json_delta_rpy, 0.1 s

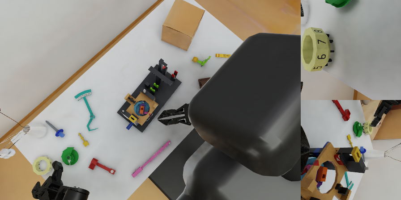R 182 17 140, 56 72 -42, 79 -61 1, 3. L 389 546 54, 70 11 -71, -16 99 0, 95. Camera 140 119 1049, 14 -14 -98, -70 -71 0

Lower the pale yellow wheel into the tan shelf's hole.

{"right": {"grip": 0.04}, "left": {"position": {"x": 4.4, "y": -0.3, "z": -5.0}}}
